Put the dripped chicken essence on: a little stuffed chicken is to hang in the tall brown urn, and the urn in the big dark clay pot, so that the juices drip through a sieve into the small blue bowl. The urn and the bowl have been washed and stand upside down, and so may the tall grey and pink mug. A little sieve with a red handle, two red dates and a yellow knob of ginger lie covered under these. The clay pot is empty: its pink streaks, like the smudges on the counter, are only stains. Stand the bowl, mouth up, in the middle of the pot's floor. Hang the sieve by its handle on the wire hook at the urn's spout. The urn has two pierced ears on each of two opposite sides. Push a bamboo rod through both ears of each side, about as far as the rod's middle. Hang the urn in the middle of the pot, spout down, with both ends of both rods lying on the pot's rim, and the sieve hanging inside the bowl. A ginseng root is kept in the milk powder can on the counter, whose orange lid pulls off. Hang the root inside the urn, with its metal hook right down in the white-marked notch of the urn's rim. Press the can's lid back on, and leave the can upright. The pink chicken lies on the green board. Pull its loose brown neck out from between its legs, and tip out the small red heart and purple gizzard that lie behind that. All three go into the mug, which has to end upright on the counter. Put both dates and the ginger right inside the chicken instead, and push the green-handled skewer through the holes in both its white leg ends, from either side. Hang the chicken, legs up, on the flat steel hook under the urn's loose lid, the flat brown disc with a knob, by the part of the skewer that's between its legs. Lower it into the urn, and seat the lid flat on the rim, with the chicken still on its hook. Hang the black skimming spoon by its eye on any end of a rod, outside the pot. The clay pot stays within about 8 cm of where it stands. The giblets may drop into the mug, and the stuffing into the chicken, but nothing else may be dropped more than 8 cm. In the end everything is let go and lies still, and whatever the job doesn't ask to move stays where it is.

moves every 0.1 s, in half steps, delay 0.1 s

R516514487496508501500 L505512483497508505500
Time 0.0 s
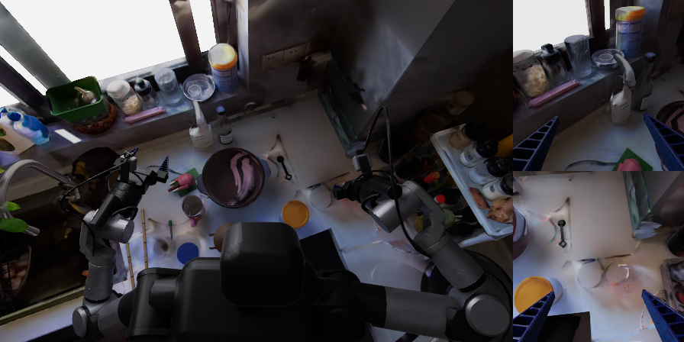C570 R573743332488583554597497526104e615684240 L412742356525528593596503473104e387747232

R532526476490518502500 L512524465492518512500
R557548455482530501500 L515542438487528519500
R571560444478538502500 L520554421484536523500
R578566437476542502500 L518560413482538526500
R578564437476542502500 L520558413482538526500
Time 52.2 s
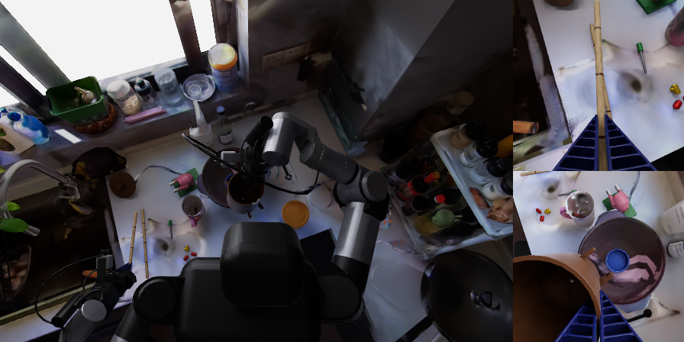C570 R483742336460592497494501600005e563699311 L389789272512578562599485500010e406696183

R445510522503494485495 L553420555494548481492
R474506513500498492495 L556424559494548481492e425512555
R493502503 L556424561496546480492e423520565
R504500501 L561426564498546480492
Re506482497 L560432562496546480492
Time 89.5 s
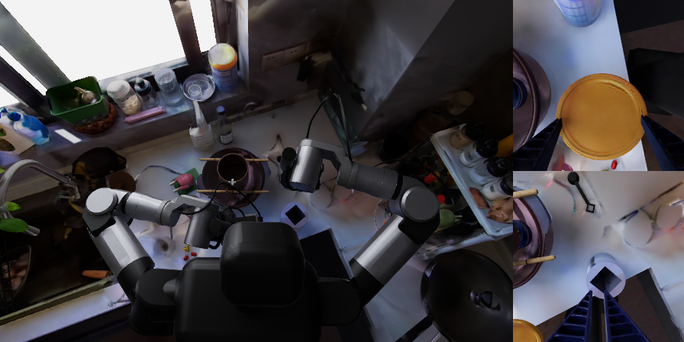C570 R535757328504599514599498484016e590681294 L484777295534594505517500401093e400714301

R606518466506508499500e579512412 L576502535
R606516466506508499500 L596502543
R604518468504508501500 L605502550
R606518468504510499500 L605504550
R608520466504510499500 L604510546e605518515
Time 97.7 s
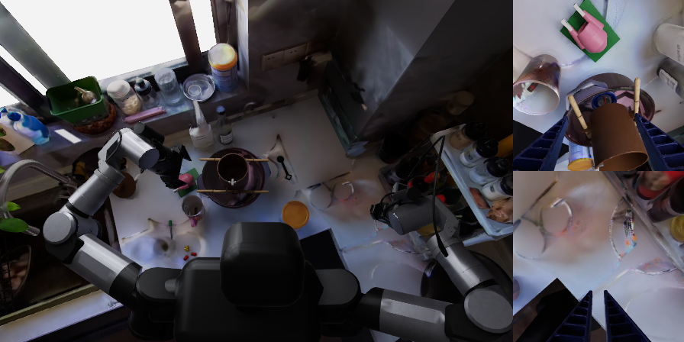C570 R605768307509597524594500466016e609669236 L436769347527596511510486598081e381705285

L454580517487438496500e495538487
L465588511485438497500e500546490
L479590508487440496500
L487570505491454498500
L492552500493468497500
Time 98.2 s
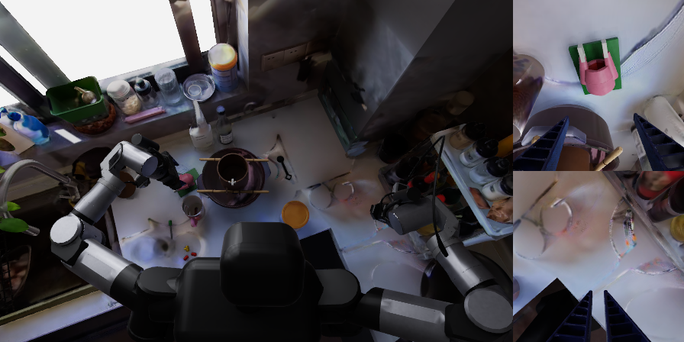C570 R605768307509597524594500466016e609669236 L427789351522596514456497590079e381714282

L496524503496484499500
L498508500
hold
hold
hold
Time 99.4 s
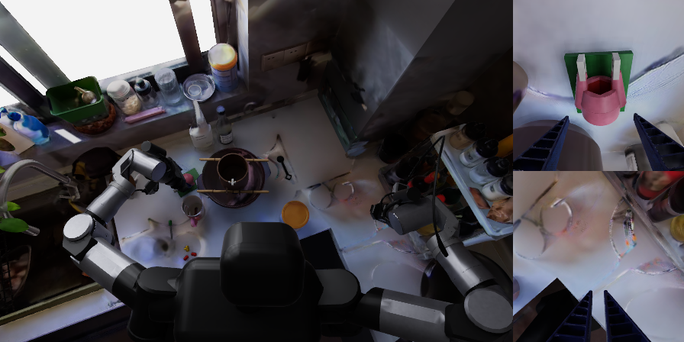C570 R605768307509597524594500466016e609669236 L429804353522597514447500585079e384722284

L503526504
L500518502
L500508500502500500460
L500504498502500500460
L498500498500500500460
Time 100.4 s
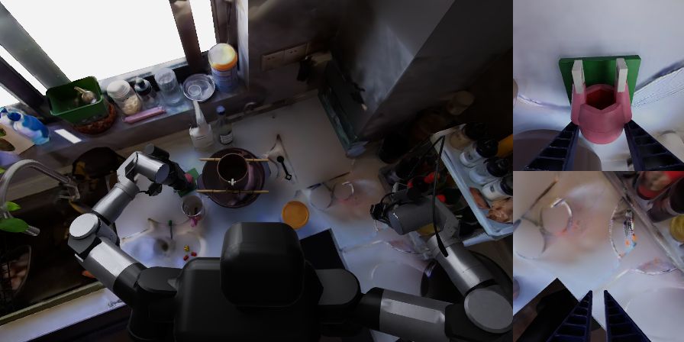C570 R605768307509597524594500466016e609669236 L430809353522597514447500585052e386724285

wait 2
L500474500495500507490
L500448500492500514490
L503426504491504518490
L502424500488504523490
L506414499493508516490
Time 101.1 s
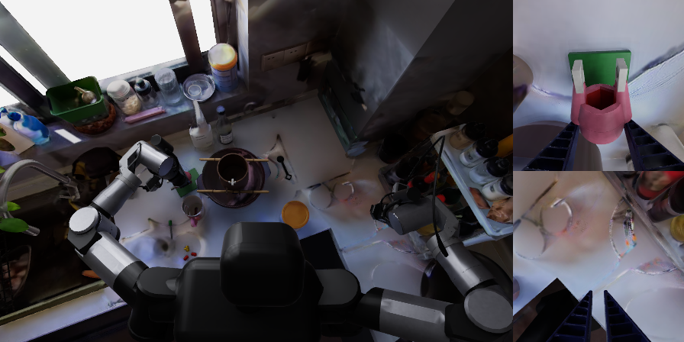C570 R605768307509597524594500466016e609669236 L429798353511599507447500585052e388719289

L510406498498510509490
L507402493499510504490
L514402489498510502490
L520408478499512504490
L531414470501512504490
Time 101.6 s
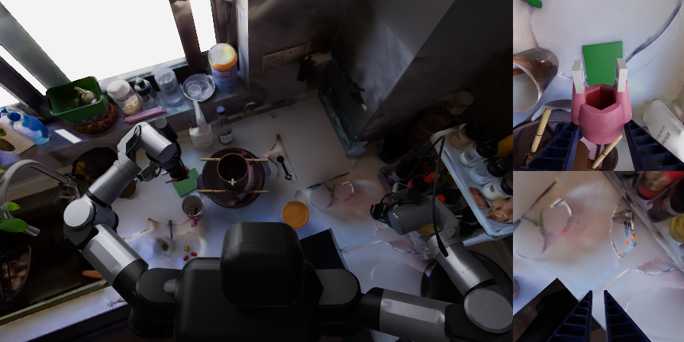C570 R605768307509597524594500466016e609669236 L431778351505600503453500588052e389709294

L542440453500512502490
L550464442500512502490
L557498434499512504490
L559518434499512504490
L557542432497512505490e508502509
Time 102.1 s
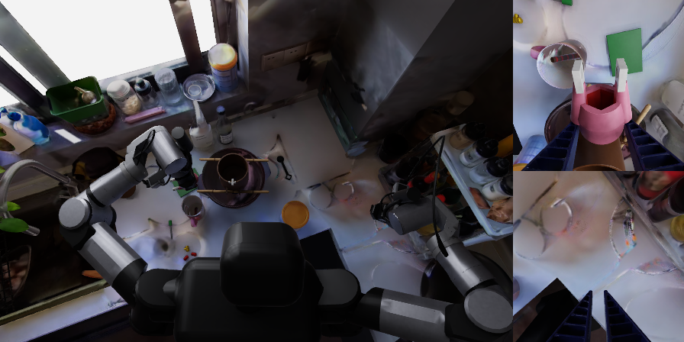C570 R605768307509597524594500466016e609669236 L443766337502600502462499592052e390705294

L551556438499512504490e510506510
L536546453499510504490
L528534464498508500490
L513518483
L504508491
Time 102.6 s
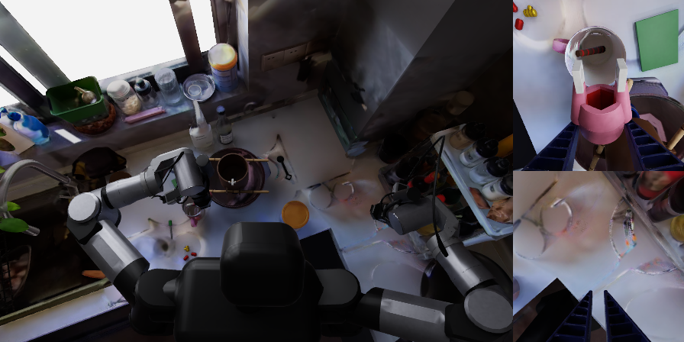C570 R605768307509597524594500466016e609669236 L453776326500600501469499595052e392707296

hold
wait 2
L502498500502500491490
L502498500505500483490
L500496502509500470490
L502496500511500461490
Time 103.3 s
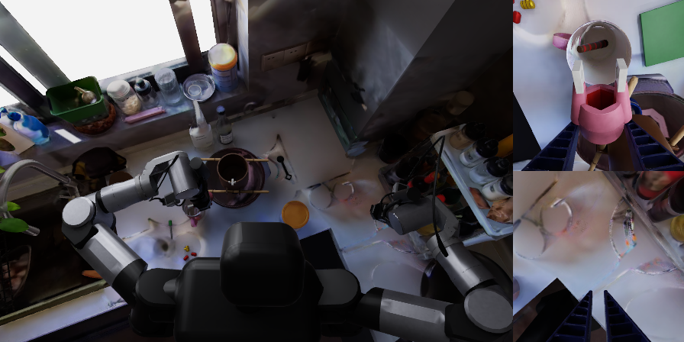C570 R605768307509597524594500466016e609669236 L455776325510599503469500595052e387707291

L498496498513498459490
L498496498513500459490
L496494499513500459490
L493494497513498459490
L489494498513498459490
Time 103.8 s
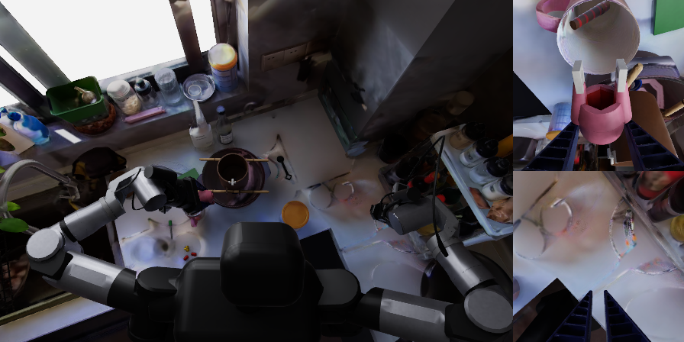C570 R605768307509597524594500466016e609669236 L455774325547587514470500596052e373703271

L486494499513496459490
L482494501513496459490
L482496499511496459490e489548443
L480496502510496457490e495580438
L478496500512496457490
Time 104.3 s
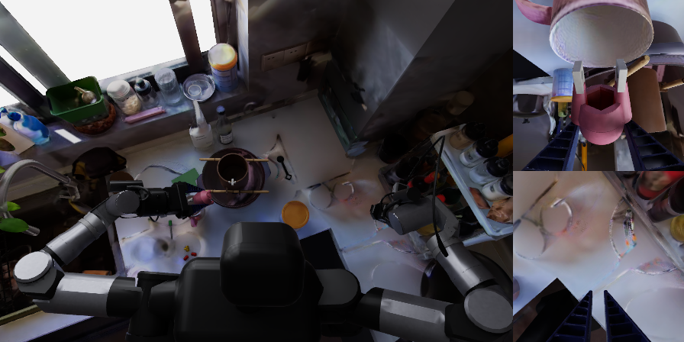C570 R605768307509597524594500466016e609669236 L454772324577560523471500596052e370706255

L473496499513496459490
L471496497512496457490
L471496499512496457490
L471496499512498457490
L473496499513498459490
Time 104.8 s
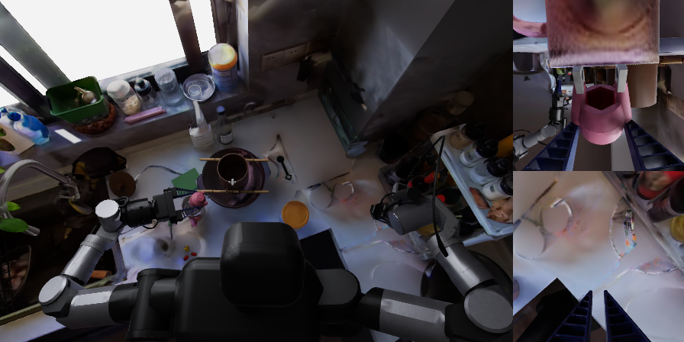C570 R605768307509597524594500466016e609669236 L449770322593523529470500596052e374730244

L474496501511498461490
L484498501506498479490
L493502503
hold
hold
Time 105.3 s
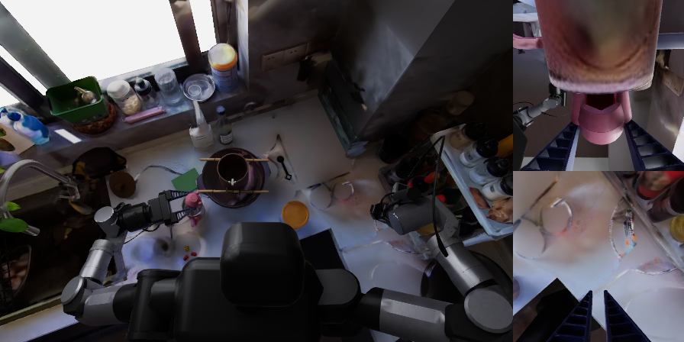C570 R605768307509597524594500466016e609670237 L445770322595501530470501595052e380740244

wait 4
R480498502491510504500 L509482502495500515490
R460498503481518506500 L515464505489500530490
R431494513470528512511 L525448501506508531490
R415490512460538516511 L534450496520514529490
R408488517458540514514 L539462493536518520490
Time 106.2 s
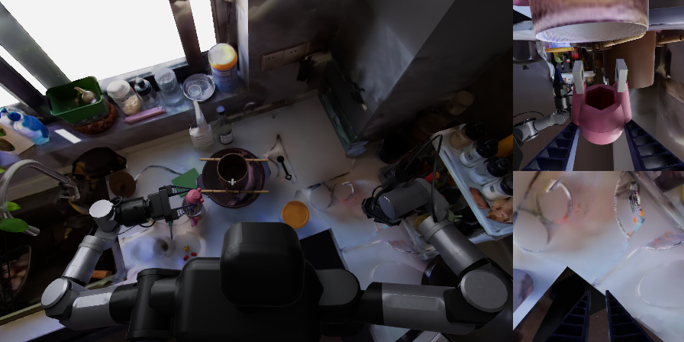C570 R595768306505600504586497450022e611675249 L448763323594519529472495596052e375731243

R408488517458540514509 L546472485547524514490
R405488516456540516512 L550484483552526509490
R407488515456542516508 L550488483554526506490
R407490515456544516512 L551498480554526506490
R409492513456544514509 L551500478554526506490
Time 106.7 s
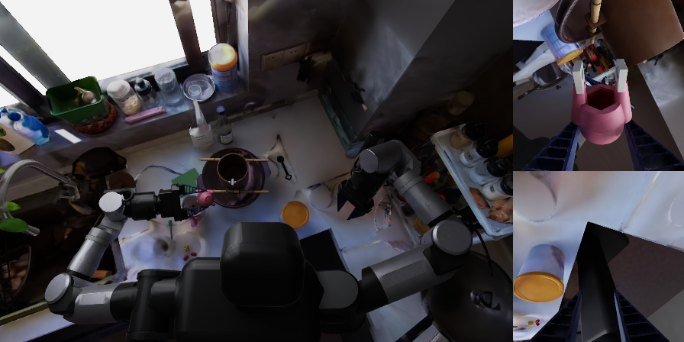C570 R570765309485592465563482425041e607690277 L459758319597519518494450587052e376733247

R408492511456542514512 L551502478554526504490
R408492511456542514508 L549504479553526502490
R408494511454542515512 L549506477553526500490
R408494509454542515509 L547508477555524500490
R410494507454544515511 L547508479555524500490
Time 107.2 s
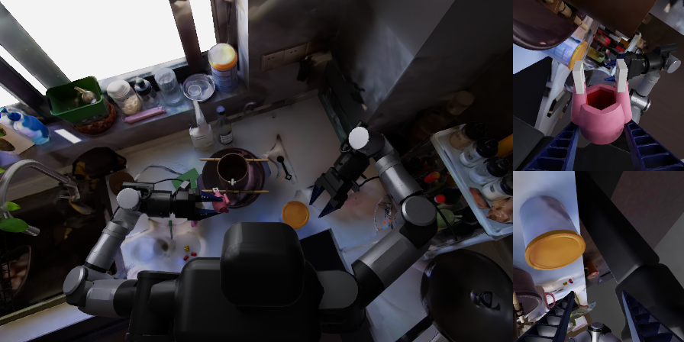C570 R548763311458572444538458418058e598701292 L470760314598517505512417555052e381741252

R410496507454544517507 L547508477553526500490
R407498505454542517506 L547508477555526498490e535534522
R407498503454542515500 L547508477555526498490e536534520
R408500497456542514500 L547506479554524496490
R406502489454540517500 L547506479554524496490
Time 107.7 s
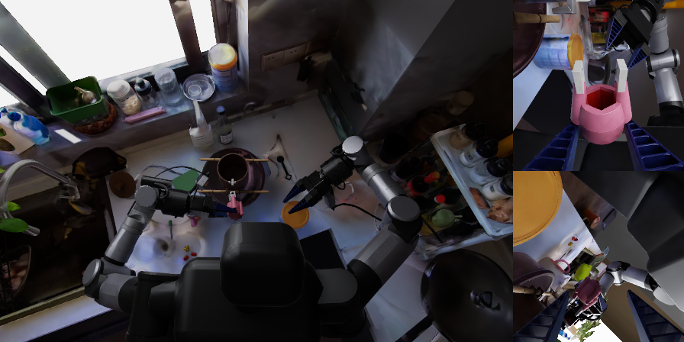C570 R521761313424535446513427433070e595714293 L483763308598518490518402498052e390750258

R428502487464530513500 L547506477552526494490
R449502489475522509500e513540469 L547504477554528494490
R475498495489510504500e508530476 L536504483540520497490
R491496498 L526502487528514497490
R498496500 L513502493514508499490
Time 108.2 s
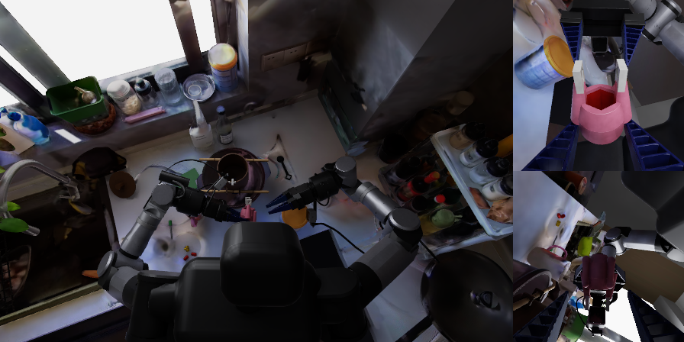C570 R507762311411518457507414450070e597722287 L493764304595521479509411454052e397754264

L506500497
hold
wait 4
R485502495501500504500
R472504489503500506500
R465506484
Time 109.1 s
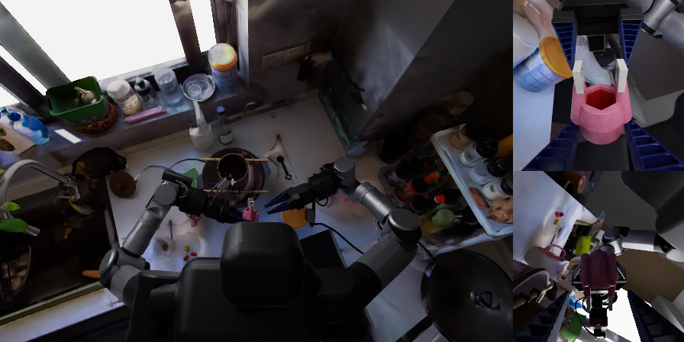C570 R505762311411516457509414449070e597723286 L494765303595521477508413451052e398754265

R465506484
R466506484e493522495
R468506482e493524493
R476500490
R484500493
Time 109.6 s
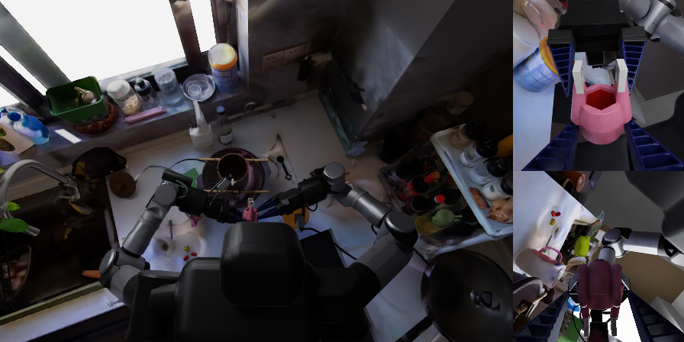C570 R497763307411516457510415449070e596727286 L494765303595521477508413451052e398754265

R493500497500500500460
R498500498500498500460
R498500500500500500464
R498500500500500500473
R498500500500500500473
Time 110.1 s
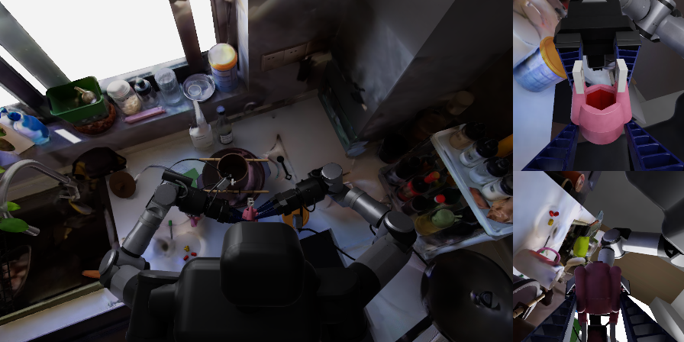C570 R496763306411516457510415449049e595728286 L494765303595522477508413451052e398754265

R500500500500500500473
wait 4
L500498500500500498523
L500498500500500498523
L500500500500500500519
L498504502
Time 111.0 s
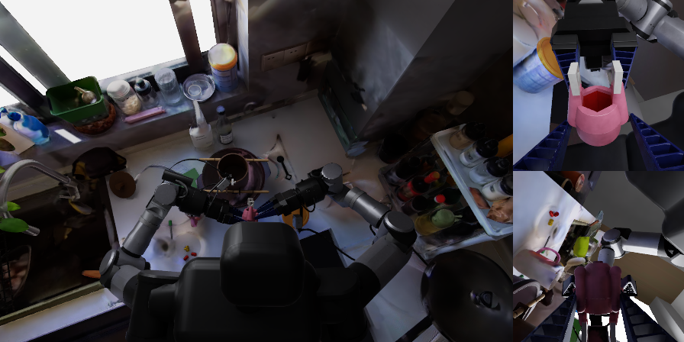C570 R496763306411516457510415449049e595728286 L495764303595521477507413451072e398754265

hold
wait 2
L469494508
L437488514
L426492516489486508500
L428498509476474515500
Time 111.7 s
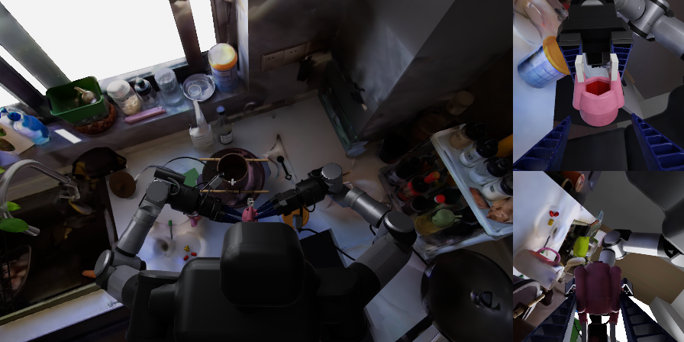C570 R496763306411516457510415449049e595728286 L486763305595522478509412452073e394751263

L436508494469468520492
L442518484466466523492
L447526475464464525489
L448530473464462525493
L452532470464462525490
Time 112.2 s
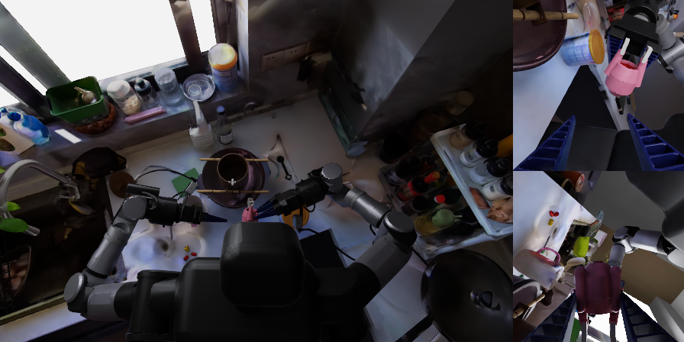C570 R496763306411516457510415449049e595728286 L470767303593537499537408488062e381741247

L455534468462464523493
L457536465462464523490
L457538467462462525494
L459538467464464525491
L461538465464464523493e489450465
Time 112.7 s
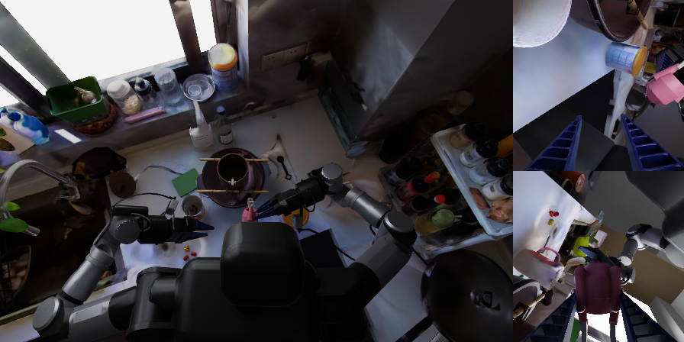C570 R496763306411516457510415449049e595728286 L458777295579560512553423535048e374726232

L463538464462464523490e491454475
L463540466462464525493
L466542468464464525491
L467542465464464523494
L469544465462464523495
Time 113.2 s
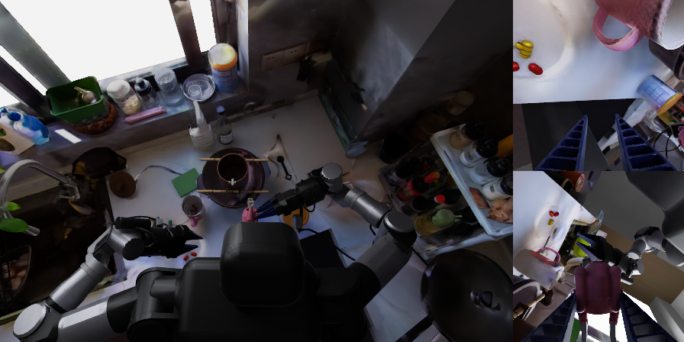C570 R496763306411516457510415449049e595728286 L448788287558580512547454576033e371715229

L472546469462464523500
L476550472464466523500
L479552475462466523500
L487542484471474518500
L495530493482482512500
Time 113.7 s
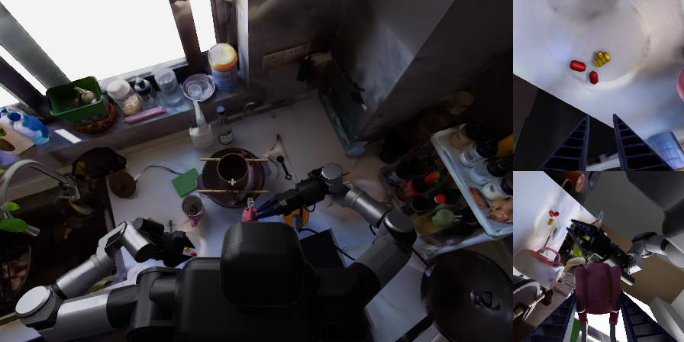C570 R496763306411516457510415449049e595728286 L440800280537593498523493597030e370715236

L499514494491490506500
L502504498
hold
hold
hold
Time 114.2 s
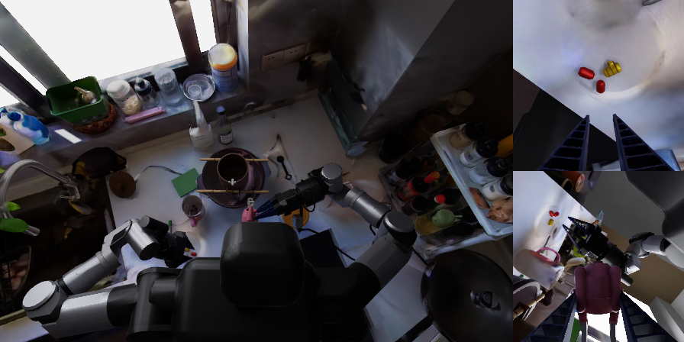C570 R496763306411516457510415449049e595728286 L439803279533594495517499599030e371719239

L502518500
L500538502500502498500
L500544502
L500542502
L500534500
L500528500
